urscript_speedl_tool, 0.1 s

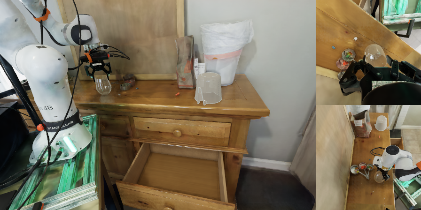R -370 259 899, -6 99 10, -97 -3 -25, 75. Camera 352, -5 46 89, 99 10 0

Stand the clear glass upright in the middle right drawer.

speedl(in_tool([-0.006, 0.002, -0.078, 0.00, 0.00, 0.00]), a=5)
rq_move(151)
